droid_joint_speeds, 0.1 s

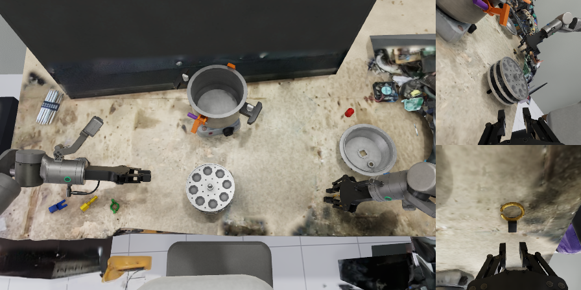R joints -13 114 -16 -116 -131 -3 -45, 296 -291 47, 6 44 -90, -99 10 -1, 20. L joints -84 77 112 -94 -97 33 -63, 336 177 108, 0 -97 -26, -50 -22 84, 26. Camera 146 0 849, 34 0 -94, 0 -100 0

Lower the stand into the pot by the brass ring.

[0.10, -0.01, -0.15, 0.02, -0.12, 0.10, -0.02, 0.73, 0.00, 0.00, 0.00, 0.00, 0.00, 0.00, 0.00, 0.64]
